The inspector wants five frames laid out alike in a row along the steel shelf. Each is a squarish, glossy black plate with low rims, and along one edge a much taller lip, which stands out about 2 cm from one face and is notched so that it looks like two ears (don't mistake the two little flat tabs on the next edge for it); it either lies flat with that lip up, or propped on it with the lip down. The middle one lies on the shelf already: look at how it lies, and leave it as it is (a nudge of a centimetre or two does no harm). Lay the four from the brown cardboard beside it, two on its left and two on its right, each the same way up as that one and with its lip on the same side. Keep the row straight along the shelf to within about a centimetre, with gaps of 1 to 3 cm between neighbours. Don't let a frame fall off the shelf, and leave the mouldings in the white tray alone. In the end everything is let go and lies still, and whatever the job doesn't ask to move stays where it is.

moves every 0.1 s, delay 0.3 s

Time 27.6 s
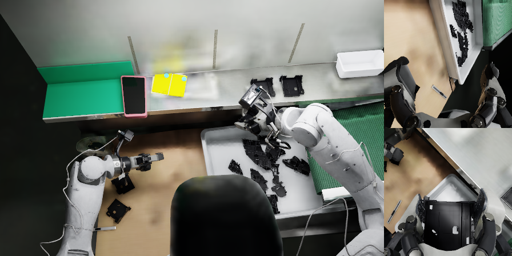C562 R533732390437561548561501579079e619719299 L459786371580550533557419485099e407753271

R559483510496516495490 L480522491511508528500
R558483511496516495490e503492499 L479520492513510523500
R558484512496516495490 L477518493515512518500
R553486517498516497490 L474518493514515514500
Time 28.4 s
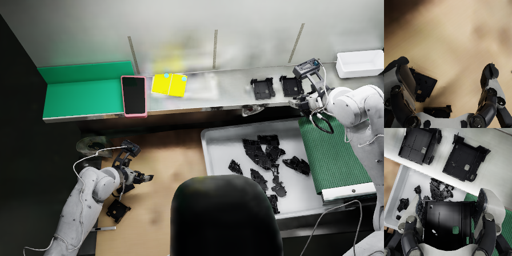C562 R579723401472575560590498544079e623711296 L441802367542579545583487446099e394746262

R533502545508515499490 L471517496503519508500
R521503541508512499490 L473513499501516507500
R513505535508510498490 L477510500500513506500
R504504522505505498490 L486506501500508503500
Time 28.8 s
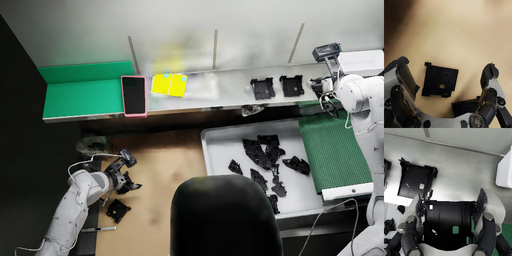C562 R596722418488569571597493523079e620710301 L431809365543580543565505425099e391742261

R500503511502502499490 L492503501500503501500
R501501504 L497501501e495491504
Le495492503
L497500500
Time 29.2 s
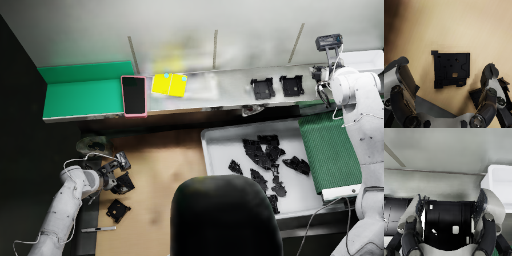C562 R600724430498563578599489511079e615711306 L424813364544582536552509415099e390740265

hold
hold
hold
hold
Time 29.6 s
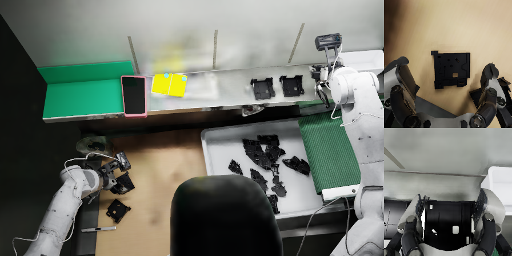C562 R600724431498562578599489511079e614711306 L423813364544582536551509415099e389738266

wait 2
R501501500502500500490 L500502500
R501503499503500501490 L500505500
R502510498504500501490 L500512499
R503512498506499501490 L502517498500501500500e501498506
R502517497504499500490 L502519498e501498507
R501518498 L499519498
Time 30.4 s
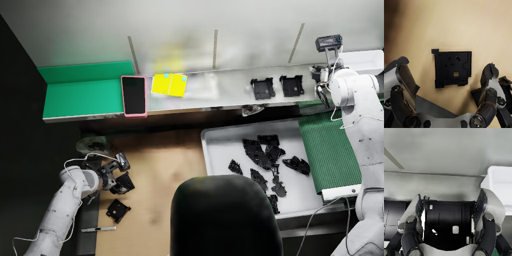C562 R601725431498560580599489510079e615712305 L423814364544582536552510415099e389738266

R499515499 L499516500
R500513500 L501514500
R500508500 L501509501
R500505499 L501505500
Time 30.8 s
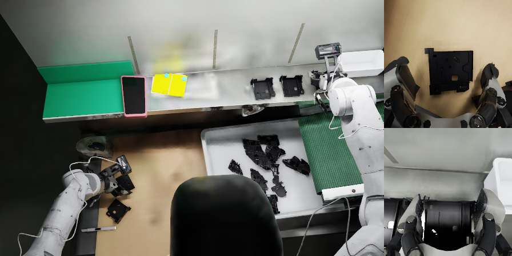C562 R601730430497556583599489511079e618716302 L423821364544582536551510414099e390738268

Le498494504
Le497494504
hold
hold
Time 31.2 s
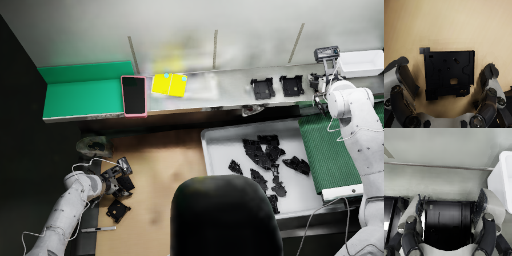C562 R601733430497556583599489511079e618717301 L423825364545582536551509415099e391739269

R500500500501500500514 L500500501500501500460
R500500500501500500507 L500500500500501500460
R500501500500500500505 L501500500500500500460
L502500500500500500460
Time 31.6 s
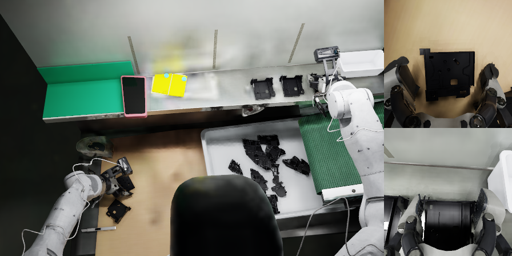C562 R601733430497556583599489511079e618717301 L423825364544582536551510414094e391738270

L501500500500500500460
L500500500500500500460
hold
R500497500 L500499500
